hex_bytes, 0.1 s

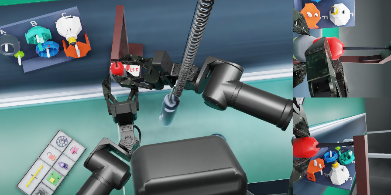R -97 989 390, -90 34 25, 27 0 96, 42. L -94 1037 392, -17 16 97, 99 2 17, 54. Camera 1217, 0 96 29, 100 0 0

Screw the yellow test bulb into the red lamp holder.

8027F68087AF7FF81FB6D7FD7EE7FC8B77FA7E591A
